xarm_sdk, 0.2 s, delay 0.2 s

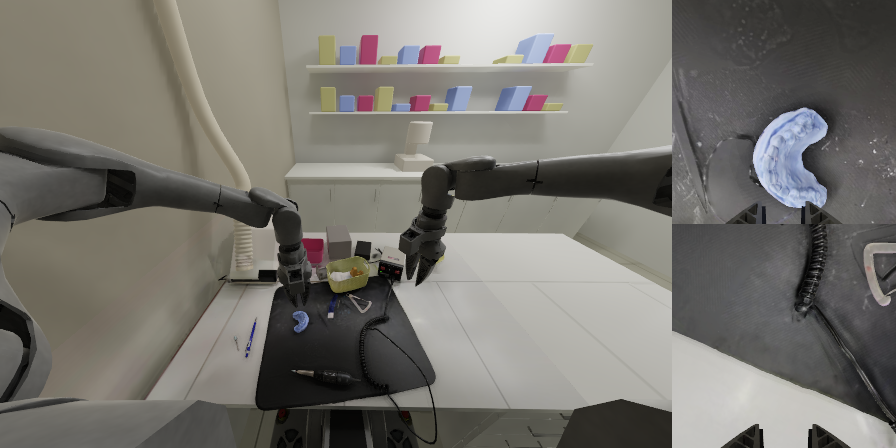R 325 -228 179, 0 0 -100, 85 53 0, 23. L 306 154 89, 0 0 -100, -28 96 0, 18. Base. Camera -118 26 646, 86 0 -50, 0 -100 0
right.set_servo_cartesian([324.9, -228.3, 179.2, -179.7, 0.0, 122.0])
right.set_gripper_position(163)
left.set_servo_cartesian([305.8, 153.6, 88.9, -179.9, 0.0, -163.7])
left.set_gripper_position(128)
base.move(0.0, 0.0, 0.0)

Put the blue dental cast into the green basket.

right.set_servo_cartesian([324.8, -228.3, 179.4, -179.8, 0.1, 122.0])
right.set_gripper_position(161)
left.set_servo_cartesian([290.8, 150.3, 57.0, -180.1, 0.0, -164.0])
left.set_gripper_position(398)
base.move(-0.3, 0.2, 0.0)
